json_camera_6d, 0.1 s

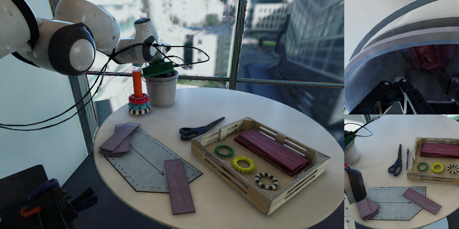R -37 -148 1084, 23 64 73, -97 20 13, 43. Camera 463, -1 -88 -47
{"arm": {"position": [-0.037, -0.148, 1.084], "rotation": [0.066, 0.737, -0.673, -0.971, 0.203, 0.128], "gripper": 0.043}}

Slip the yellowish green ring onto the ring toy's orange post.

{"arm": {"position": [-0.037, -0.181, 1.065], "rotation": [0.065, 0.736, -0.674, -0.971, 0.203, 0.128], "gripper": 0.043}}
